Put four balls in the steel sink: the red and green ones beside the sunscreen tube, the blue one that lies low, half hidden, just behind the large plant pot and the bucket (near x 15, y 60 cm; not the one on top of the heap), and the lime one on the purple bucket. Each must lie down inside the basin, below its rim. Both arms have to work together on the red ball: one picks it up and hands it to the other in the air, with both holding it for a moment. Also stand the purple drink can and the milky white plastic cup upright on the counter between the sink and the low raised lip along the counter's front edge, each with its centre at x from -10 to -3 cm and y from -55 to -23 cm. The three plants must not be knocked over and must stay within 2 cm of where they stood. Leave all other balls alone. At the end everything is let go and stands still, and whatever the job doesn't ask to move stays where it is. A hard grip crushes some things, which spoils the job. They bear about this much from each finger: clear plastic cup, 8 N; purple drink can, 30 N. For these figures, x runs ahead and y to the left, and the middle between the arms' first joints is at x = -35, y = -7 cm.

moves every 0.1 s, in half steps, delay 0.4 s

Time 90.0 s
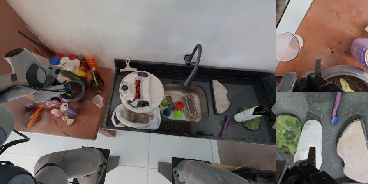C564 R662671293508598516410500543075e580582195 L388683322511599487409504458075e423578225

L455502510497502508500
L465500508497502508500
L468498505497502508500
L468498505497502506500
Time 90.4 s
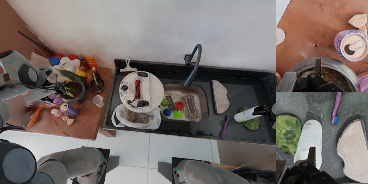C564 R662671293508598516410500543075e580582195 L377687323510598486410503458075e421577232

L468498505497502506500
L473500507
L480502504
L490504503
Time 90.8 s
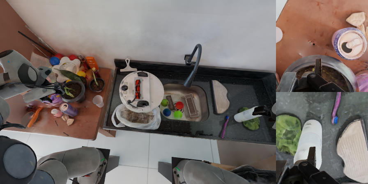C564 R662671293508598516410500543075e580582195 L376687324509598485409502458075e420577234

hold
hold
hold
L504496498
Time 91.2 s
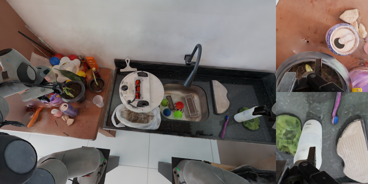C564 R662671293508598516410500543075e580582195 L373687325507598484409500458075e420577235

L504496498
L504496498
L504496498
L504496498
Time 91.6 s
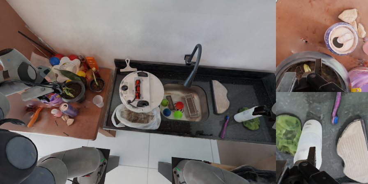C564 R662671293508598516410500543075e580582195 L373687325507598484409500458075e420577237

L504496498
L504496498
L504510496502500500512
L503524494502500500512
L505554487502500500512
L504582483
L504606480
L504620478
L502618480
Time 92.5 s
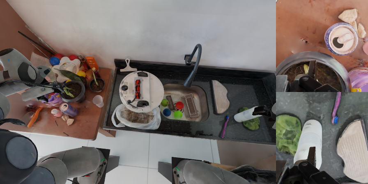C564 R662671293508598516410500543075e580582195 L373688324507598484409500459087e419577237

L502608484
L503598488
L503592490
L503580492
